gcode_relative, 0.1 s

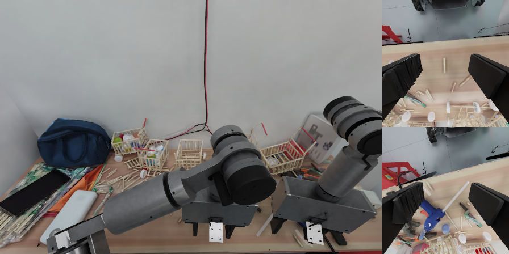R 568 -254 83, -1 1 -100, 24 97 0, 72. L 577 -59 67, -1 0 -100, 7 100 0, 72. Base. Camera 397 1 524, 80 -1 -60, 0 -100 1

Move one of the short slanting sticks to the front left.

M100 (base) 4.7 0.9 0.0
